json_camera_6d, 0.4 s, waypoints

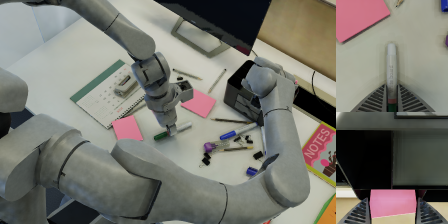R 377 -102 1236, 45 -5 89, -77 -53 36, 71. L 10 59 1236, 15 49 86, 45 74 -50, 14. Camera 1074, 1 -57 -82
{"right": {"position": [0.377, -0.102, 1.236], "rotation": [-0.455, 0.847, 0.276, -0.770, -0.530, 0.357], "gripper": 0.071}, "left": {"position": [0.010, 0.059, 1.236], "rotation": [0.882, -0.458, 0.110, 0.447, 0.740, -0.503], "gripper": 0.014}}

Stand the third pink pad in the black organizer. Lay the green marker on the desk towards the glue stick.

{"right": {"position": [0.377, -0.101, 1.236], "rotation": [-0.456, 0.845, 0.278, -0.767, -0.532, 0.359], "gripper": 0.083}, "left": {"position": [0.010, 0.059, 1.236], "rotation": [0.882, -0.458, 0.108, 0.446, 0.740, -0.503], "gripper": 0.053}}
